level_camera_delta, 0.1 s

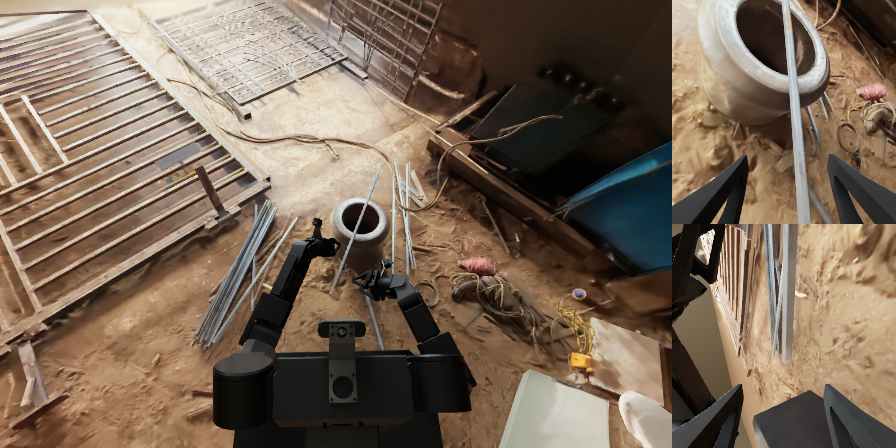R 99 1189 560, -84 48 26, 46 88 -14, 59. L 2 1173 719, 57 64 52, 82 -46 -34, 59. Camera 1457, 1 82 57, 100 -2 0

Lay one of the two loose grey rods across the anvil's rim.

R507497503501502500501 L492507496498498499501
